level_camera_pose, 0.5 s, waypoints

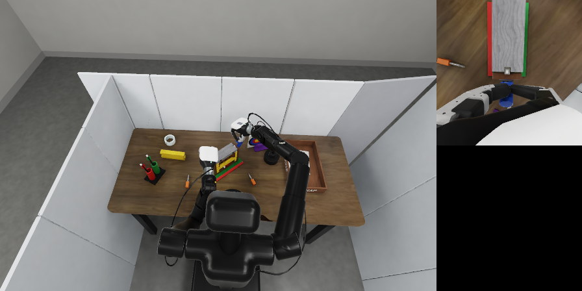R 97 1062 776, -15 98 -11, -62 0 79, 0, tips -5 134 175, -4 152 172, -14 122 115, -33 124 111, -52 127 109. L -52 1055 665, -7 83 56, 13 -55 83, 0, tips 9 134 172, 7 152 170, 17 124 115, 36 124 110, 55 128 108. Camera 1253, -1 82 57, 100 1 0
R524766444485598489438500579000t500500500i500500500m500500500r500500500l500500500 L487764416493583556513445583000t500500500i500500500m500500500r500500500l500500500

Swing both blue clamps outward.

R526766445486599490439499579000 L486764415492583555513446583000
